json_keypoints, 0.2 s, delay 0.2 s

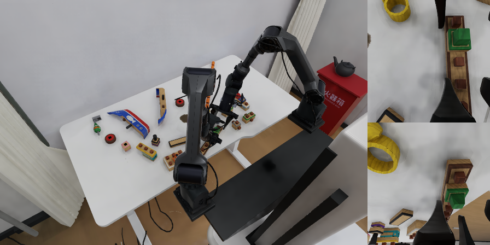R 235 -43 62, -19 45 -87, -93 -36 2, 58. L 206 38 48, 18 -46 -87, -93 -37 1, 42. Camera -257 508 932, 53 -37 -77, -57 -82 0
{"right": {"points": [257.9, -97.4, 166.7, 271.2, -28.9, 61.6, 198.2, -57.3, 63.0]}, "left": {"points": [184.5, 93.8, 152.4, 177.0, 26.5, 48.6, 234.6, 49.6, 48.0]}}

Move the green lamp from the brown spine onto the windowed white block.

{"right": {"points": [253.5, -85.3, 147.1, 266.6, -16.2, 42.5, 195.1, -44.9, 43.0]}, "left": {"points": [187.7, 80.7, 132.7, 180.5, 13.4, 28.8, 238.3, 36.5, 28.5]}}
